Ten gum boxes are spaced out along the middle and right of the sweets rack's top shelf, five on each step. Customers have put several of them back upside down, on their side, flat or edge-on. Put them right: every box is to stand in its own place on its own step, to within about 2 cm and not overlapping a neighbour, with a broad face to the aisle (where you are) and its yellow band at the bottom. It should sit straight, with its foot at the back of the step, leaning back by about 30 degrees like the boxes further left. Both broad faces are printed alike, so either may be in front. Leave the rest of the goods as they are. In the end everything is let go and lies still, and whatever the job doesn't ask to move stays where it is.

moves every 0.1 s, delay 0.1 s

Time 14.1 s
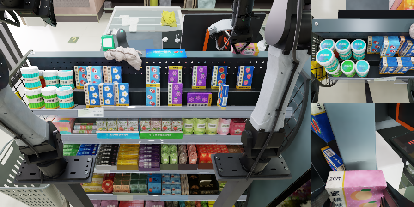C545 R577594416521596521518476595051 L416560389499587550600501500098

R508500489539549529500
R507501492538548533500
R506499493539546535500
R505495494539544538500
R504493495539542540500
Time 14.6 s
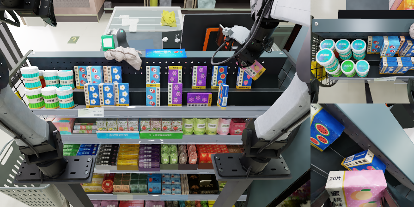C545 R580599400512589545575462555051 L416560389499587550600501500098

R506498497538538540500
R507505497536534539500
R508517499529526530500
R507523502523518521500
R505515510518510511500
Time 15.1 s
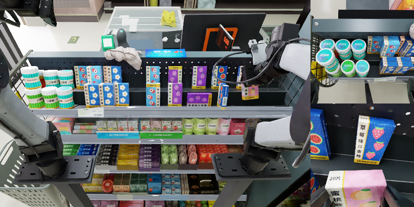C545 R583613389504575566600493502051 L416560389499587550600501500098

R505505514515505504500
R506489519515502500500
R506485518513502499500
R505486515511502499500
R504488512509502500500
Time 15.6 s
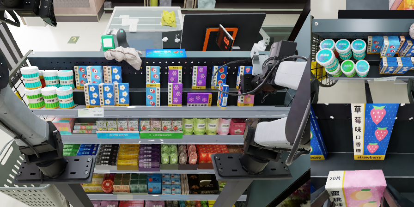C545 R584617390504571570600496498051 L416560389499587550600501500098

R504490510508501500500
R504490509508501500500
R503491509507501500500
R502492507506501500500
R502493506505500499500
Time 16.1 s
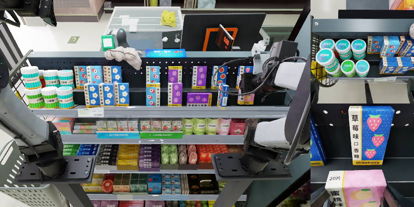C545 R584616391504569573600497497051 L416560389499587550600501500098

R501495503
R501498501
hold
hold
hold
